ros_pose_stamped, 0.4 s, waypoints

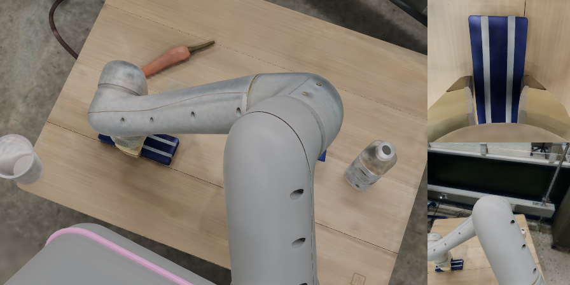R 420 289 21, 0 0 -100, -100 -6 0, 54. Camera 149 -7 1310, 25 11 -96, 41 -91 0
pose: {position: {x: 0.4203, y: 0.2885, z: 0.0210}, orientation: {x: 0.728, y: -0.685, z: 0.000, w: 0.000}}
gripper: {position: 0.0542}

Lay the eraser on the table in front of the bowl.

pose: {position: {x: 0.4059, y: 0.2458, z: 0.0603}, orientation: {x: 0.721, y: -0.693, z: -0.001, w: 0.000}}
gripper: {position: 0.0137}
